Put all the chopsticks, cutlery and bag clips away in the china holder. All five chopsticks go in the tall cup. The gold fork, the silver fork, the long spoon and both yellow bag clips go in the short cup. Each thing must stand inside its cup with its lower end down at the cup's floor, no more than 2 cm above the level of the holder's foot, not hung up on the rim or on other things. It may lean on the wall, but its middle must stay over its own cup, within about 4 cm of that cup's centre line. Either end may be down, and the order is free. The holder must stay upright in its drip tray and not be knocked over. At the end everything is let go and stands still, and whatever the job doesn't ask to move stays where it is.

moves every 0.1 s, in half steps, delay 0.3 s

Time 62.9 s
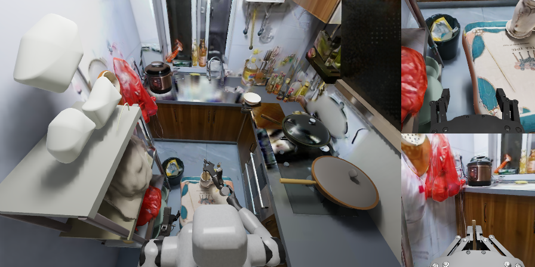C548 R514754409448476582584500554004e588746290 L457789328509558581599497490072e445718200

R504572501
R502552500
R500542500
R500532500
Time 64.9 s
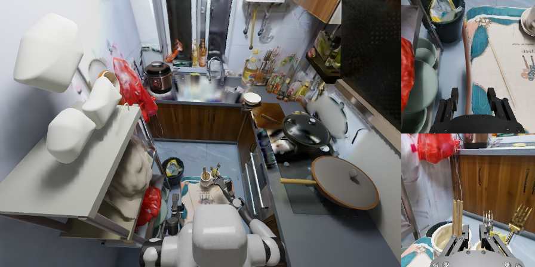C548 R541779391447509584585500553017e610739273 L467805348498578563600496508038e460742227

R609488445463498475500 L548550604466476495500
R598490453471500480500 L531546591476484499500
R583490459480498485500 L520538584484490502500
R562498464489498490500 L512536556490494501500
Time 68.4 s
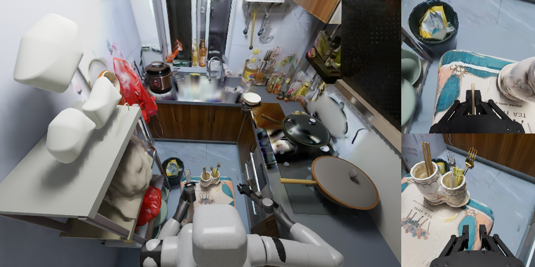C548 R579776372455553572584499554017e640700262 L484795385494572569598491517004e450751269

L548394517552520503496
L556400520552520503496
L557400526552518503496
L564410533550518503496e512500530
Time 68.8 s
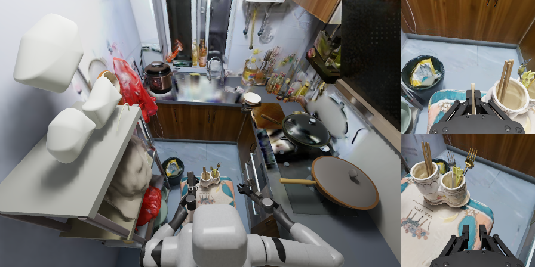C548 R579776372455553572584499554017e640700262 L494768389505536593600491498004e439750266

L567412542550518503496e524502542
L568430548536514501496
L565444554524508501496
L552462548514504502496
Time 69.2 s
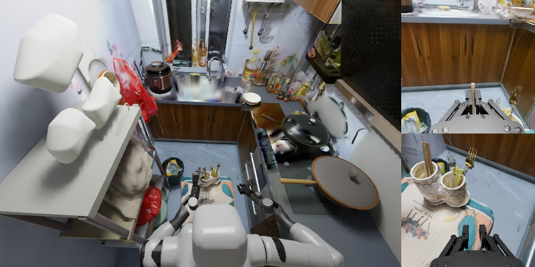C548 R579776372455553572584499554017e640700262 L506748396518498598598497482004e440749272

L538482542506502501496
L519492523
L509496505
hold
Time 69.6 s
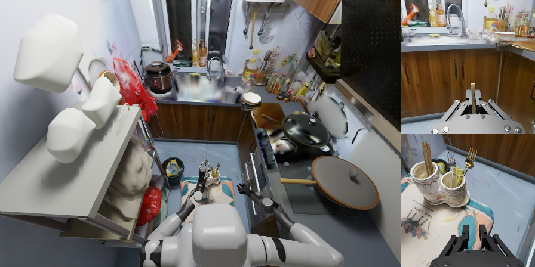C548 R579776372455553572584499554017e640700262 L516740406521487597598500479004e447749281

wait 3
L500526498
L498554498
L495586495
L495598493
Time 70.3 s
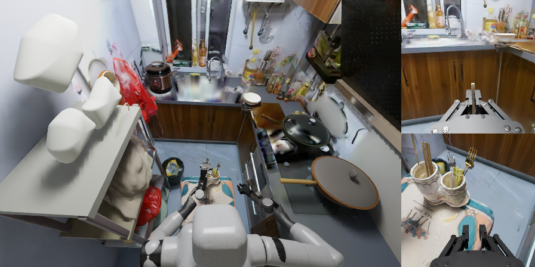C548 R579776372455553572584499554017e640700262 L517740407521486597598500479004e449748283

L495606493
L497604493
L497588495
L498568498
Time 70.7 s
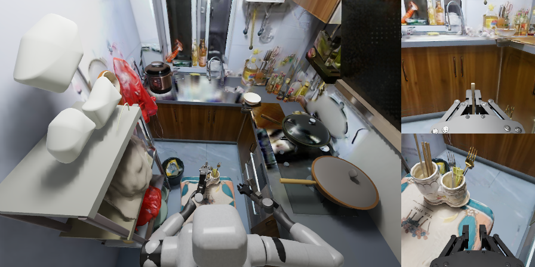C548 R579776372455553572584499554017e640700262 L516756406521485597598499479004e451749283

L498548500
L500538500
L500530500e507492521
L500526500e505492521
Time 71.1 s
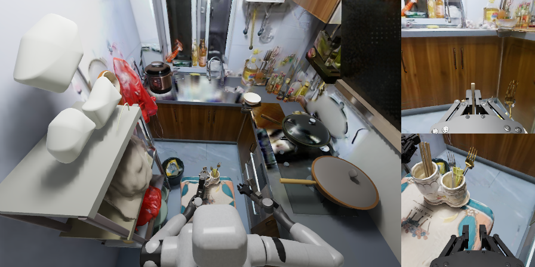C548 R579776372455553572584499554017e640700262 L516773405521486597598499479004e456748284

L502514502502502502515
L500506502500500500515
L500500500500500500511
hold
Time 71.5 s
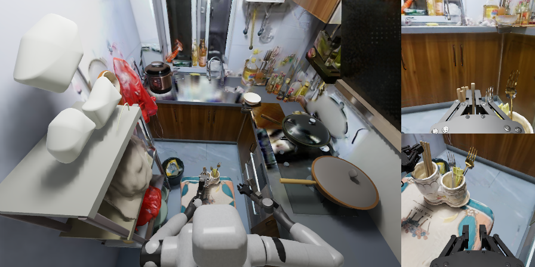C548 R579776372455553572584499554017e640700262 L516778405522486597598500478006e458748287

hold
hold
L495496477496500501500
L490494454490500503500
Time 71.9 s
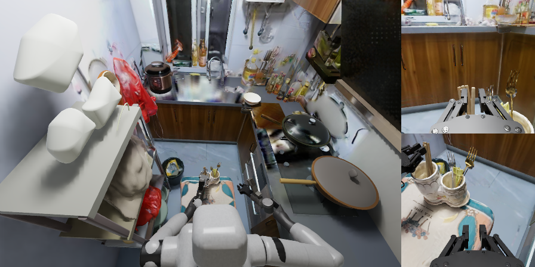C548 R579776372455553572584499554017e640700262 L516778405522486597598500478017e456748285

L484482429479502503513
L482470415469502506513
L485464421469500504521
L490464432471500504515
L491472452477500503515
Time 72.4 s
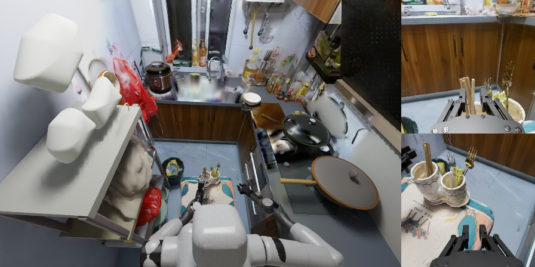C548 R579776372455553572584499554017e640700262 L513776393522503598598501478029e445749276

L493480467486500502508
L496492485492500501500
L499496496
hold
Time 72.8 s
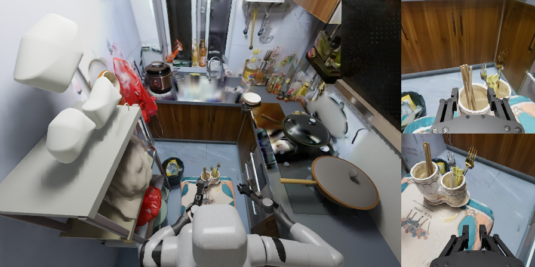C548 R579776372455553572584499554017e640700262 L511771382521520596598501478049e436749267

hold
hold
hold
hold
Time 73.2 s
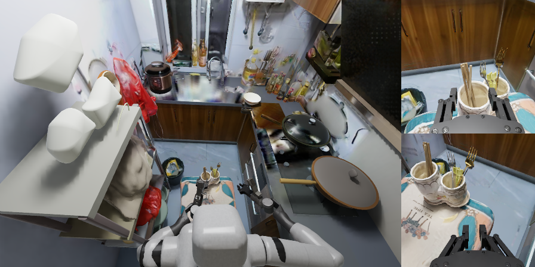C548 R579776372455553572584499554017e640700262 L511770382522521595598500478049e435748267

hold
hold
hold
hold
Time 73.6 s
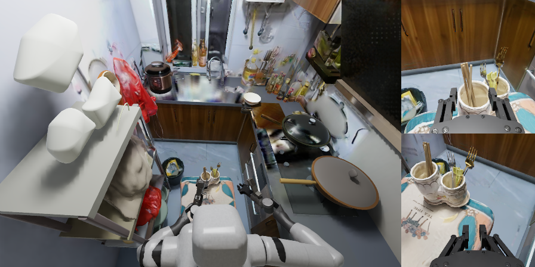C548 R579776372455553572584499554017e640700262 L511770382521521595598500478049e435748266

hold
hold
hold
hold
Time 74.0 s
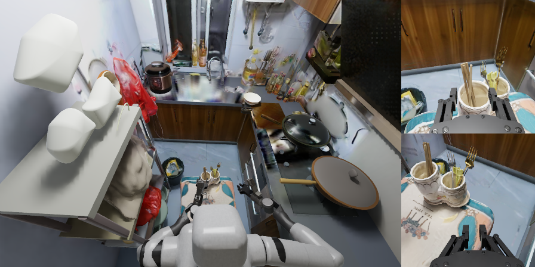C548 R579776372455553572584499554017e640700262 L511770382521521595598500478049e435748266

hold
hold
hold
hold
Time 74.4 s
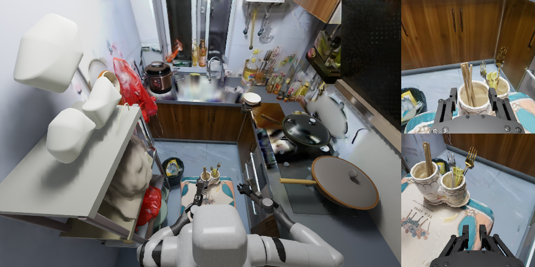C548 R579776372455553572584499554017e640700262 L511770382521521595598500478049e435748266

done
